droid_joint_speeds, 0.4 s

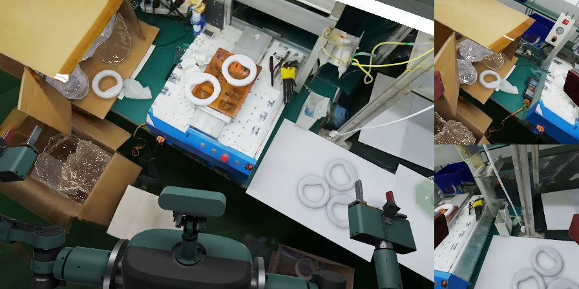R joints 152 18 116 142 73 -66 -95, 291 -461 472, 93 -4 -36, -14 -96 -25, 86. L joints -158 -1 41 -135 90 -93 117, 325 490 484, 93 1 -36, 13 -95 30, 86. Camera 132 -67 1275, 28 4 -96, 13 -99 0

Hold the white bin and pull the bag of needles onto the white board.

[-1.09, 1.11, -0.53, 0.07, -1.71, 0.42, 1.73, 0.00, 0.00, 0.00, 0.00, 0.00, 0.00, 0.00, 0.00, 0.00]
